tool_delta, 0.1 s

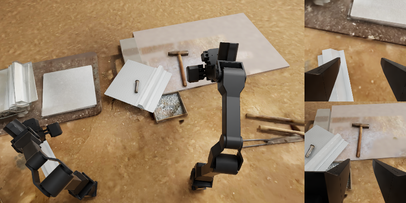R 212 588 520, -12 67 73, 99 0 16, 34. L -539 840 344, -27 79 55, 90 1 43, 62. Camera 925, -1 85 53, 100 1 0

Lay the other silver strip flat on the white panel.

R500500500500500500499 L447472482508500490499
